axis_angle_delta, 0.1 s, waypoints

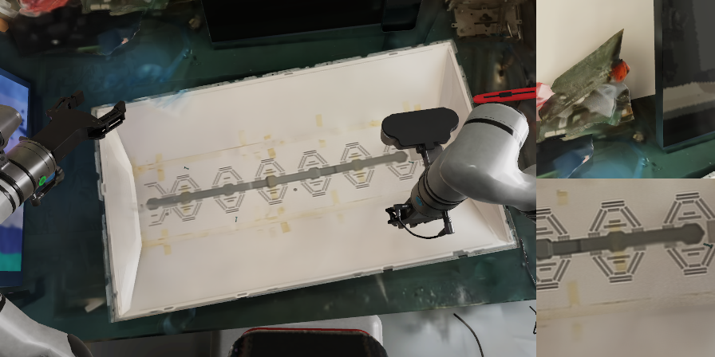R 259 -180 110, -9 0 -100, 10 -100 -1, 12. L 426 312 233, 77 -25 -58, -28 -96 4, 66. Camera 152 14 867, 24 5 -97, 0 -100 -5

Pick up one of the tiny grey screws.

right position: 5.1 -3.6 0.0; rotation: 0.04 -0.06 1.00 24.9; gripper: 1.3
